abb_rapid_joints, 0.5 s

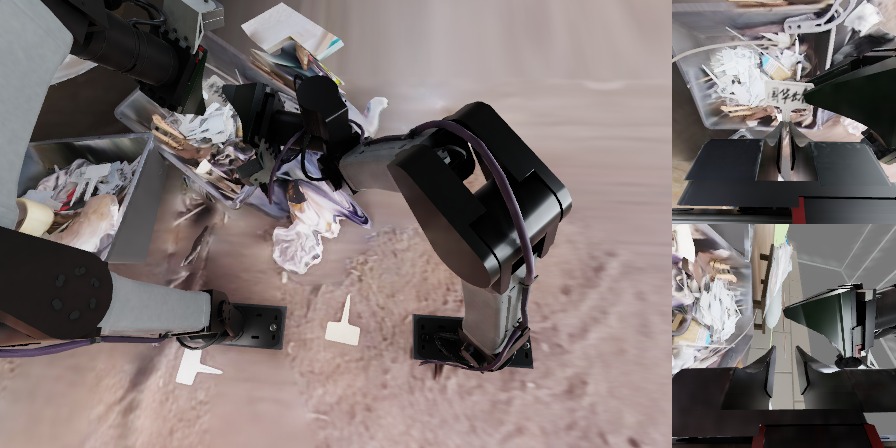R joints 42 121 66 56 -38 -99, 376 214 183, 17 99 2, -17 1 98, 30. L joints 10 93 90 -63 15 42, 356 269 191, 44 -18 -88, -56 -82 -11, 8. Camera 40 -7 573, 29 7 -95, 6 -100 -5
T_ROB_R: MoveAbsJ [42.2,121.4,66.5,56.1,-38.4,-99.1], vmax, fine, tool0;
T_ROB_R: g_MoveTo 30.2;
T_ROB_L: MoveAbsJ [9.7,92.6,89.9,-62.6,14.7,42.2], vmax, fine, tool0;
T_ROB_L: g_MoveTo 7.9;

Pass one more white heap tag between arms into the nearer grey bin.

T_ROB_L: MoveAbsJ [9.2,92.7,90.3,-62.7,14.5,41.6], vmax, fine, tool0;
T_ROB_L: g_MoveTo 0.0;
